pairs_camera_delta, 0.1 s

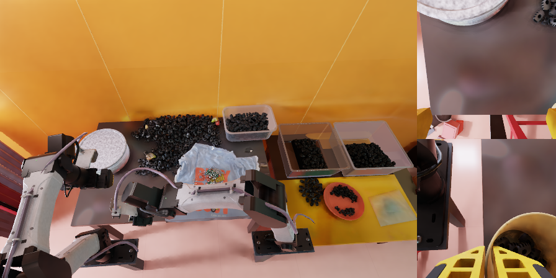R -253 248 753, -66 38 65, -4 -88 48, 5. L -395 148 771, 0 34 94, 100 -6 3, 94. Camera 885, 0 -56 -83

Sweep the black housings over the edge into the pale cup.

R: position x=-13 y=-9 z=+27 rotation rx=-1.1 ry=+0.6 rz=-2.0 grip=-5 | L: position x=-2 y=+0 z=+1 rotation rx=-0.1 ry=+0.2 rz=+0.5 grip=+1
